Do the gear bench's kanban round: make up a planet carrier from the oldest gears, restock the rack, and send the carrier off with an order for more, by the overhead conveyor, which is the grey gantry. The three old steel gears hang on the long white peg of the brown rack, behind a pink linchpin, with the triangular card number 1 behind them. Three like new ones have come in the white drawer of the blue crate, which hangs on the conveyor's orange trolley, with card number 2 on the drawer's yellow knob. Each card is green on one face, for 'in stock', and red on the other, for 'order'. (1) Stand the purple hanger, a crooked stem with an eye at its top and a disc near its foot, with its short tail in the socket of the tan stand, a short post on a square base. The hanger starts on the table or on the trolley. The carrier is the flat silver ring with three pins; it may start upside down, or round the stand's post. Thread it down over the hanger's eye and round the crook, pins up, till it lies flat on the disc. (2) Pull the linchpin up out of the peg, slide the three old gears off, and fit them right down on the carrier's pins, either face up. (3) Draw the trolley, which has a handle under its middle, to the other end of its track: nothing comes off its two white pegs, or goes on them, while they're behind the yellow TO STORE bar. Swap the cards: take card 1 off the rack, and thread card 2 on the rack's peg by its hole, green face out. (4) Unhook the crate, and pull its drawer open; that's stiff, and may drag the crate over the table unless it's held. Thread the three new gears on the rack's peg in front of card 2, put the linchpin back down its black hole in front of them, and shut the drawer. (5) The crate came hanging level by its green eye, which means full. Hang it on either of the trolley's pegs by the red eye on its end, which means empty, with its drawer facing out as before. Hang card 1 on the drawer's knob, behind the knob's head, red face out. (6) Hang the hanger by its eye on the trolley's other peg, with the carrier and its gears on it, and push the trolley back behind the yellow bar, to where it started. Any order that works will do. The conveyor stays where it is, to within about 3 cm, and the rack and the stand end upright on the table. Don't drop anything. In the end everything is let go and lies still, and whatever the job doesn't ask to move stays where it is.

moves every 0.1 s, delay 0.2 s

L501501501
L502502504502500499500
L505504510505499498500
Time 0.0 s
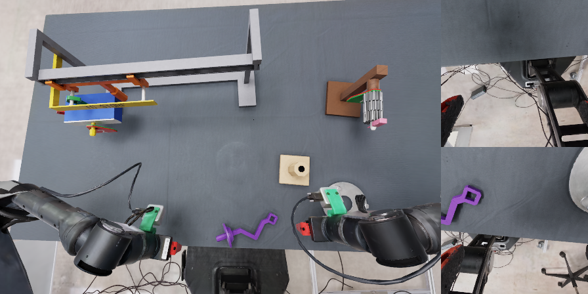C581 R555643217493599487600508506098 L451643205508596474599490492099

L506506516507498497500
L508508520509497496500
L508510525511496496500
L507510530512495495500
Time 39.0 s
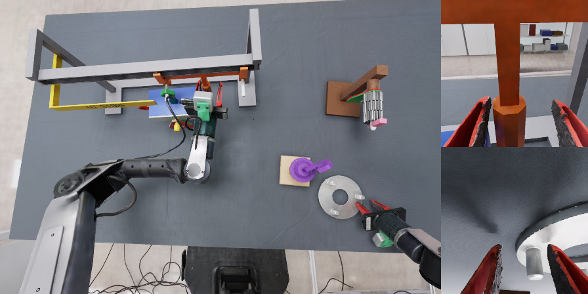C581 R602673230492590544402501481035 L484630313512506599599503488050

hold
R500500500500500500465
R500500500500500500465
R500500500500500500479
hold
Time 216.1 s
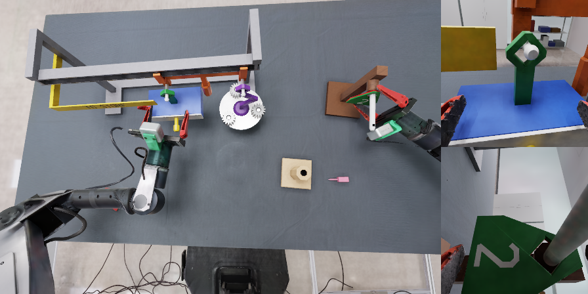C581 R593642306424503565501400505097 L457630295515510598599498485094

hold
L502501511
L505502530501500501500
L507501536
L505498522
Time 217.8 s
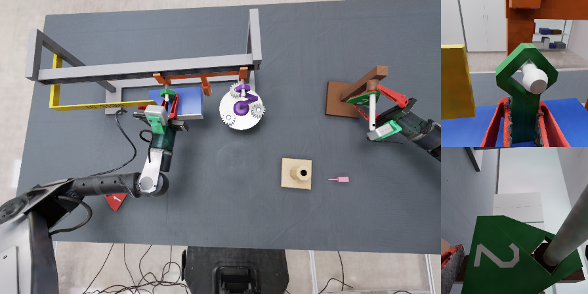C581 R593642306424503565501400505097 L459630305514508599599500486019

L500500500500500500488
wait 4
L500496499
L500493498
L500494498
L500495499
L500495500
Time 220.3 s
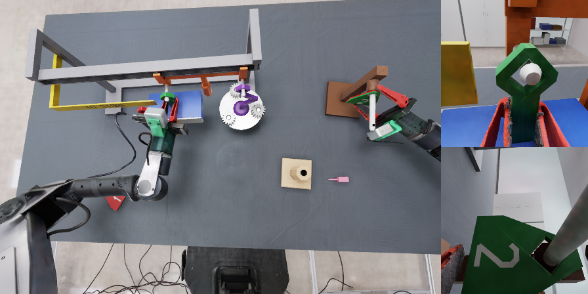C581 R593642306424503565501400505097 L459630303514512598599499486019

L500493503
L500494502
L500494502
L500496501
L500496501
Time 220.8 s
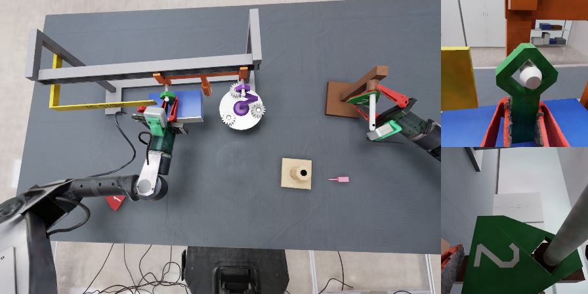C581 R593642306424503565501400505097 L459630303514511598599499486019

L500497501
hold
hold
hold
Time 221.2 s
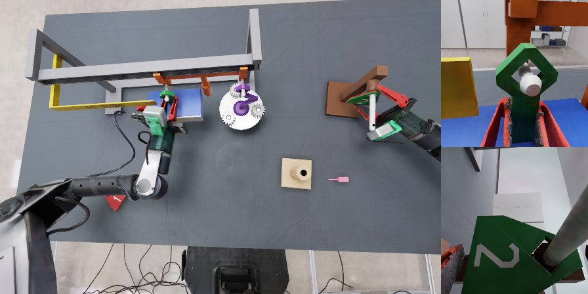C581 R593642306424503565501400505097 L459629304514510598599499486019

L501501490
L502500473
L503502467
L505506474498502498490
L504506489
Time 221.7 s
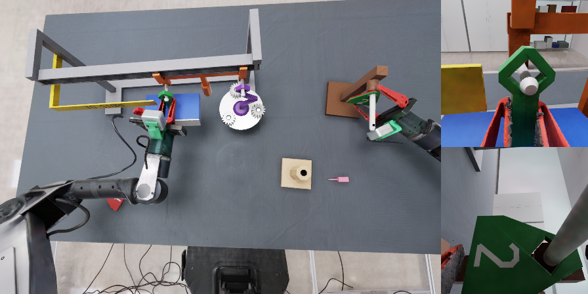C581 R593642306424503565501400505097 L458627297512509599599500488019

L500504498
L499504499
L500504499
L500504499
L499504499
L500503499
hold
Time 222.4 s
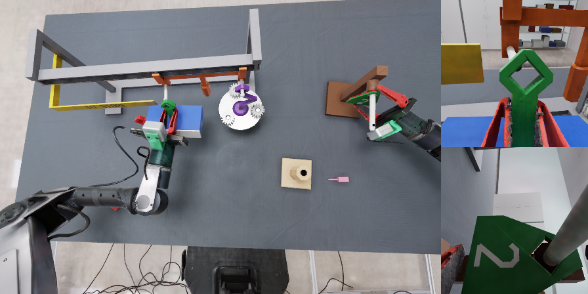C581 R593642306424503565501400505097 L459628295514510599599499486019

hold
L505514496499501503490
L515543486499503509490
L525569474497506512490
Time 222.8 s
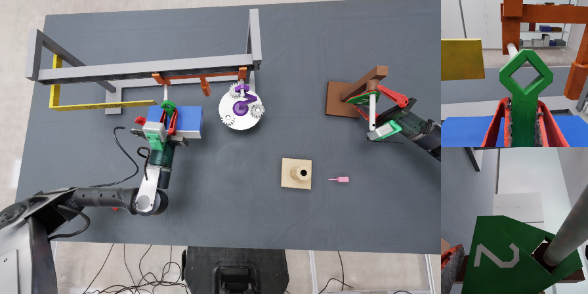C581 R593642306424503565501400505097 L459629295514509599599501486019

L527568469495506509490
L518539479496503504490
L509509492
L504495501
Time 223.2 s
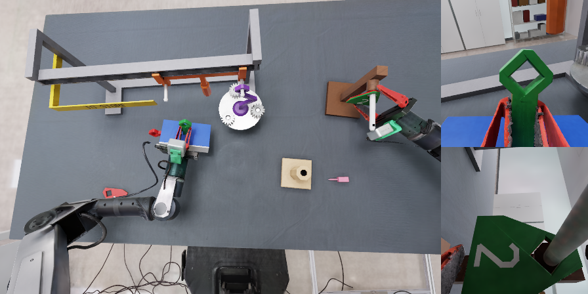C581 R593642306424503565501400505097 L466652286518516597597513480019

L502496501
L502497501
L502497501
L503497500
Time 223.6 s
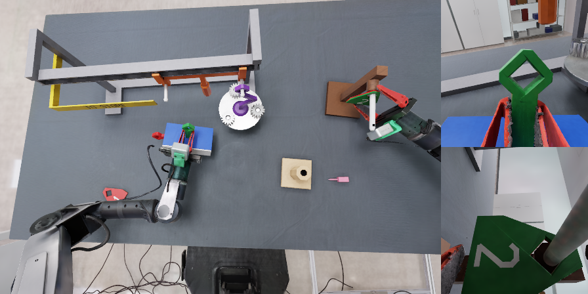C581 R593642306424503565501400505097 L466651286518514597597514480019

L502498500
L502499500
hold
hold
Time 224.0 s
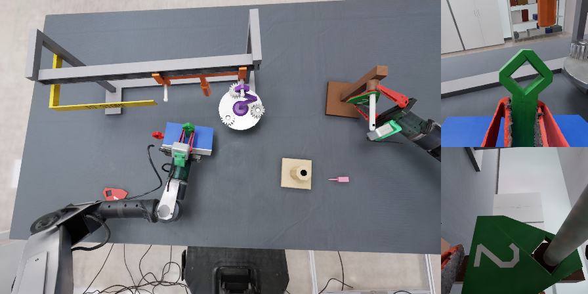C581 R593642306424503565501400505097 L466650286518514597597514480019

L509511494500500496490
L525529482502500489490
L532538474502500487490
L526531477498501493490
L512514488498501498490
L501502498
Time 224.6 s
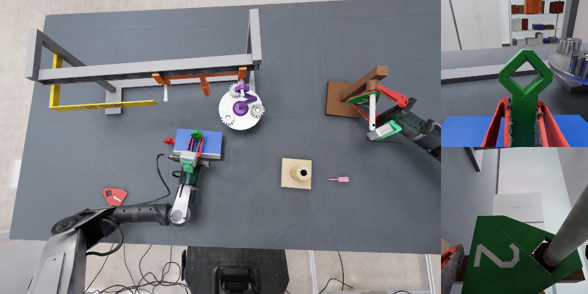C581 R593642306424503565501400505097 L475659280520509598598502480019

L497502500
L497502500
L497502499
L498502499
L498502499
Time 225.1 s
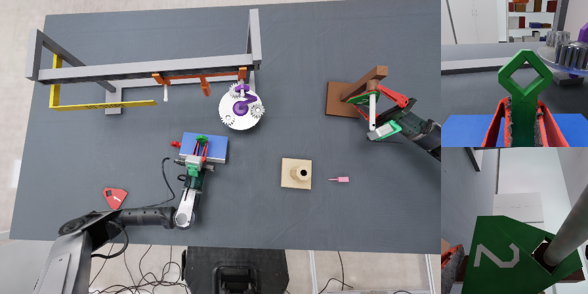C581 R593642306424503565501400505097 L475659280520509598598502480019

L499502499
L499502499
L499502499501499500490
L499503499502498499490
L500504499503498499490
L502504499503498499490
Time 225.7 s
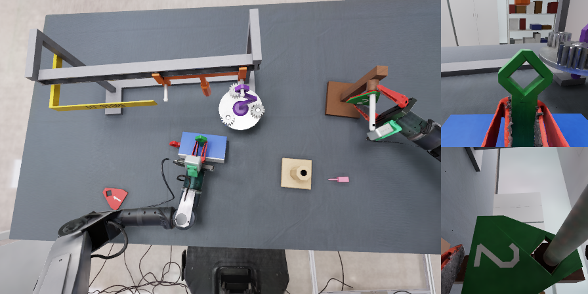C581 R593642306424503565501400505097 L475660280519506598598502481019

L502504499503498499490
L502504499502498500490
L502505498502498500490
L502505499503498499490
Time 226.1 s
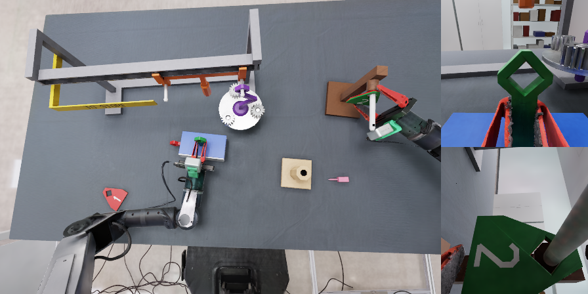C581 R593642306424503565501400505097 L474660280516501599599502484018

L502505499503498499490
L502505498503499500490
L502505498502498499490
L501506498502498499490
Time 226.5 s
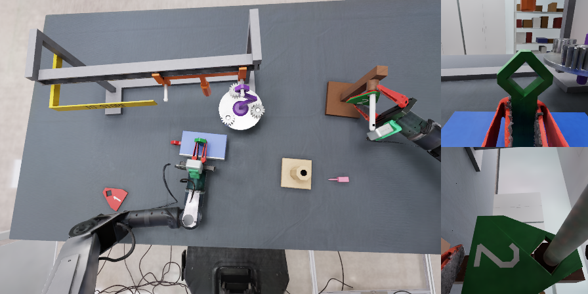C581 R593642306424503565501400505097 L474661280514496599599502486018

L501505499
L501504499
L501504499
L501504499
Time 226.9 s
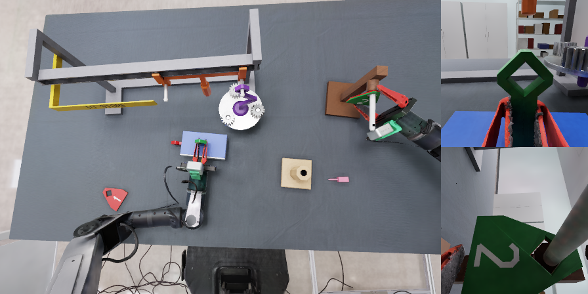C581 R593642306424503565501400505097 L475661279513493599599502488018

L501504499
L501504499
L501504499
L500504499
L500504499
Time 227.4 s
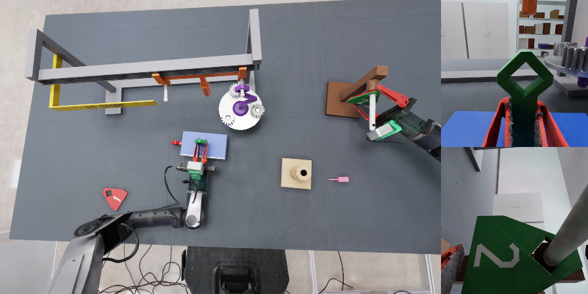C581 R593642306424503565501400505097 L475661279512493599599502488018

L500503499
L500503499
L500503499
L500502500
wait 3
L500501500500500500527
L500501500500500500527
L499501500500500500520
L497501500
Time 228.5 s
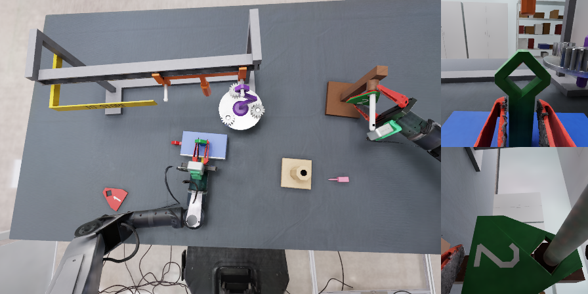C581 R593642306424503565501400505097 L476661279512493599599501488041

L497501500
L498501500
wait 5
L498501490
L496503470
L496504464
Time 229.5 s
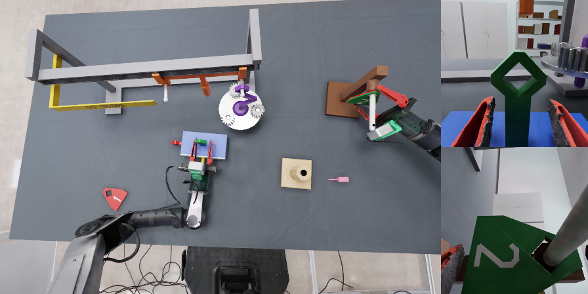C581 R593642306424503565501400505097 L476661278513492599599501487044

L496505477
L497502493
L498498500
L499498500
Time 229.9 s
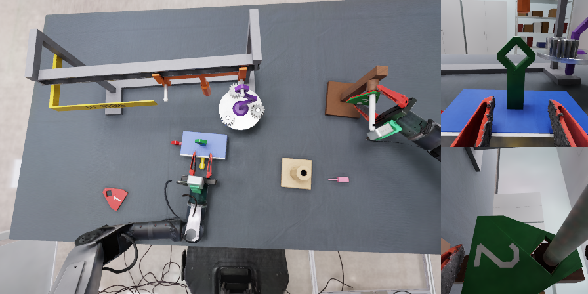C581 R593642306424503565501400505097 L475663269513494599599501487044

L499498501
L499497501
L499498500
L499499501500501501500
L497500504498504504500
L495499507496509507500
L490497510495513509500
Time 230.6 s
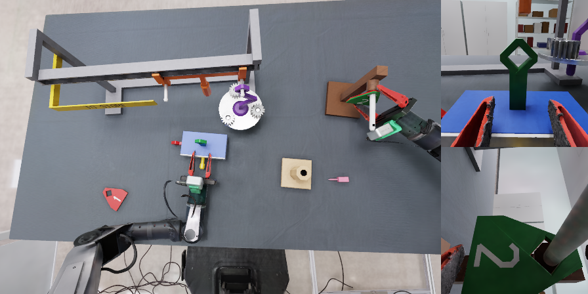C581 R593642306424503565501400505097 L475662269515494599599503485044

L485496509494515511500
L481493506494517512500
L480488500494520512500
L478483493494521512500
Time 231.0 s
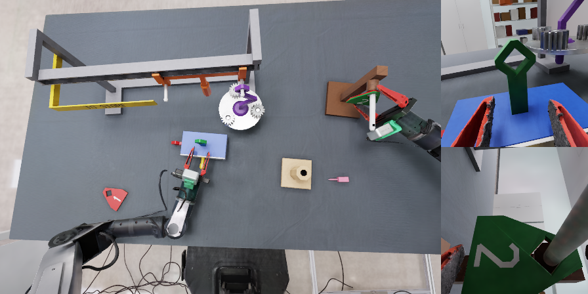C581 R593642306424503565501400505097 L473661271537506593592513463044

L476478486494521511500
L477473480494520510500
L479470475495519508500
L483467471496518505500
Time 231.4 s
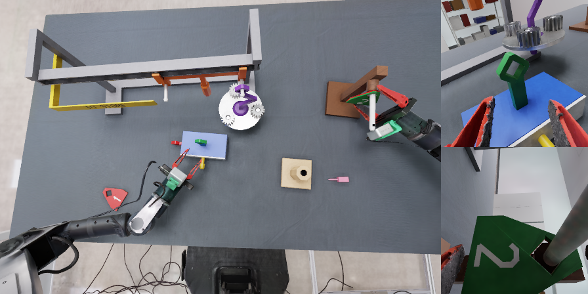C581 R593642306424503565501400505097 L468654265562522575573520434044

L485469471497516503500
L488472474498512502500
L490478479499509502500
L495485487499506501500
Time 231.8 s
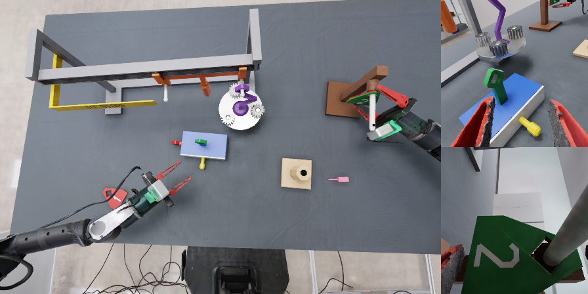C581 R593642306424503565501400505097 L464643253577528558554520418044

L496493496
L499498499
hold
hold
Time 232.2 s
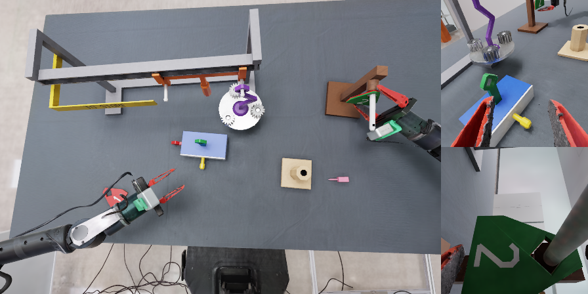C581 R593642306424503565501400505097 L462639250579530554550520416044

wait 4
L501502501
L502508503499502500500
L503516507498505501500
L504524513498508502500
L506528518498510501500
L507530521497511501500
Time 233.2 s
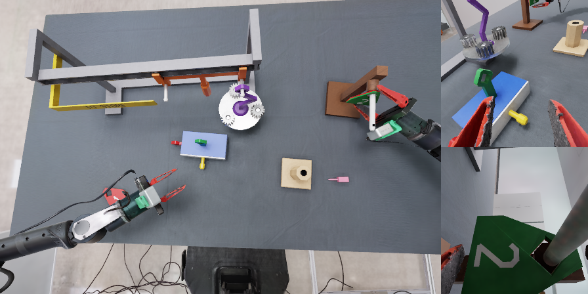C581 R593642306424503565501400505097 L463645250582532547543518412044

L508530523497512501500
L508527525496513500500
L507523527496513499500
L507518529496512498500
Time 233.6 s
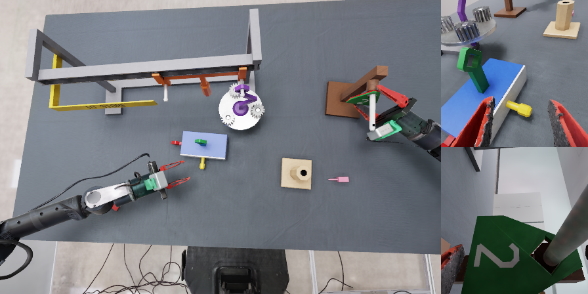C581 R593642306424503565501400505097 L464657257589536530527512405044

L507512529496512497500
L507506528497512496500
L507501527498510495500
L507497525498509495500
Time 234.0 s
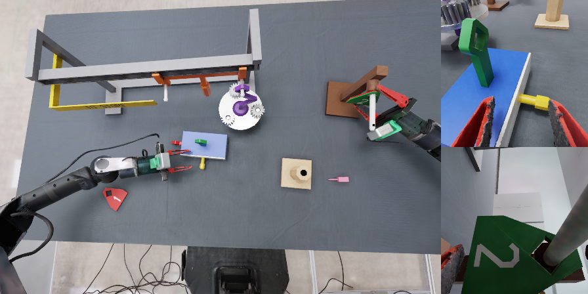C581 R593642306424503565501400505097 L465664267593534511510504401044

L506495521498508495500
L505493518499506496500
L504493514499505497500
L504495510500503498500
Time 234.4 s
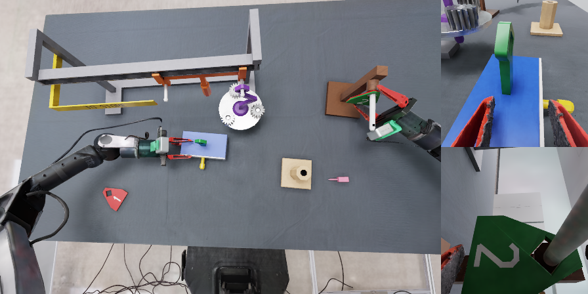C581 R593642306424503565501400505097 L465663274596528500499500400044

L504497506
L503498502
L501499501
L501499502
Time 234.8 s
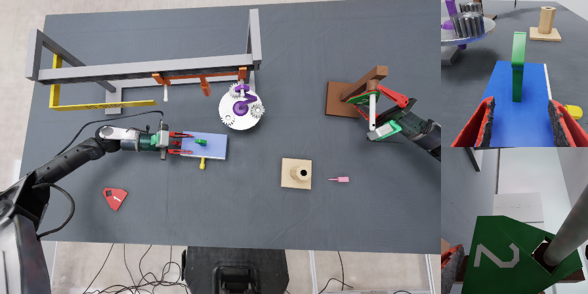C581 R593642306424503565501400505097 L466662276596527497497500400044

L501499502
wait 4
L511503501500502500500
L531507501500505500500
L541506499500506500500
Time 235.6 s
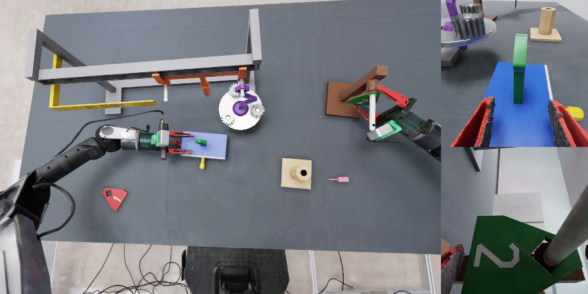C581 R593642306424503565501400505097 L467662277596527497497500400044

L529502497500505499500
L511500499
L499502501
L498501501
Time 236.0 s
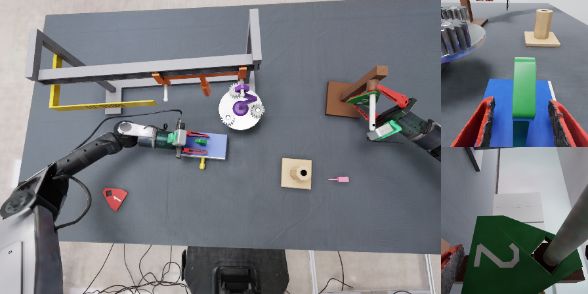C581 R593642306424503565501400505097 L479663276596526491490500400044

hold
hold
hold
L499500500500500500460
L499500500500500500460
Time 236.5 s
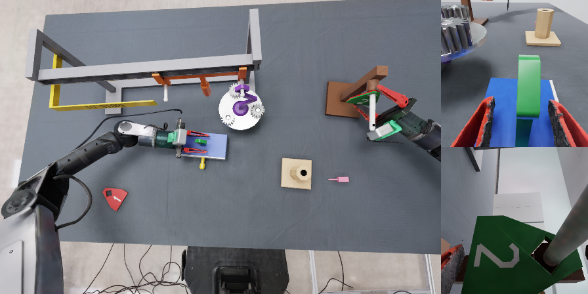C581 R593642306424503565501400505097 L478663276596526491490500400044

L499501500500500500470
L499500500500500500490
L500500500500500500491
L500500500500500500491
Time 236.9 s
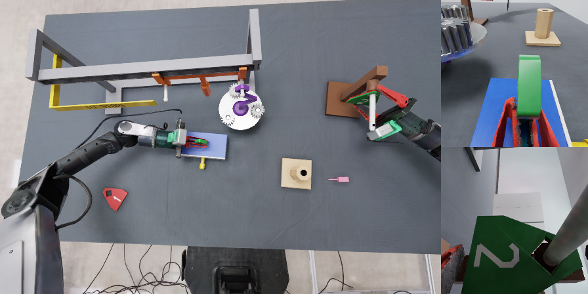C581 R593642306424503565501400505097 L478663276596526491490500400010

L499501500
L500501499
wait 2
L500494500
L500487500
L499483501
L499478502
L502479503
L505480504500501497491
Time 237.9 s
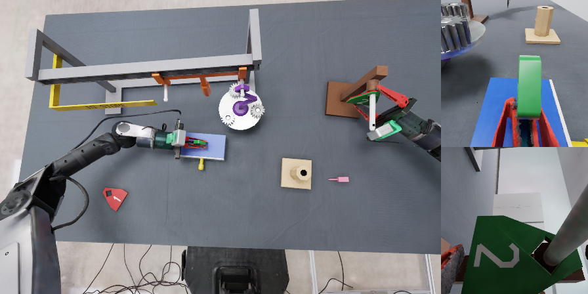C581 R593642306424503565501400505097 L476663276595529492491500400010

L506483504500501497491
L508483503500502497491
L508483503500502497491
L508484503500501497491
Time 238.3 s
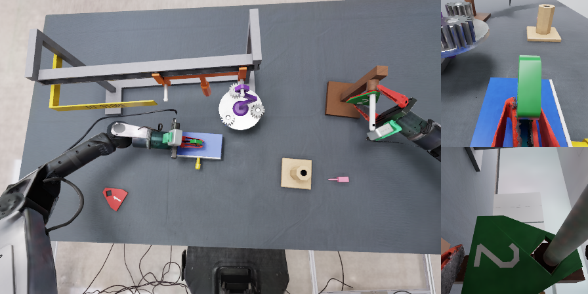C581 R593642306424503565501400505097 L475662276595529493492500400010

L508487502500501497491
L506492500
L503496499
L501498500
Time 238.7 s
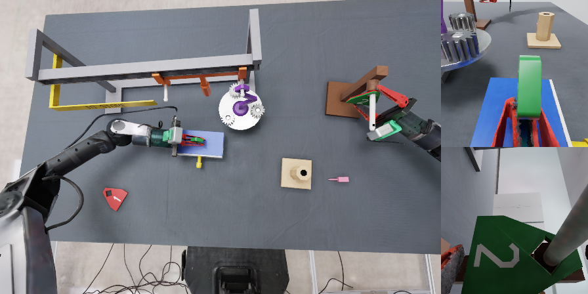C581 R593642306424503565501400505097 L477658277596527492491501400010

hold
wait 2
L500500500500499500491
L500500500501497501491
L499501499501494501491
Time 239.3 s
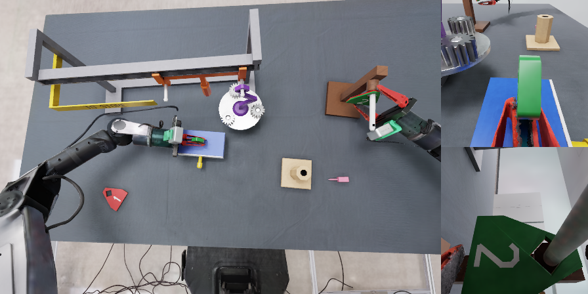C581 R593642306424503565501400505097 L477658277596527492491501400010

L497502498502491502491
L495503495502488502491
L493502492502487503491
L490500491502485503491
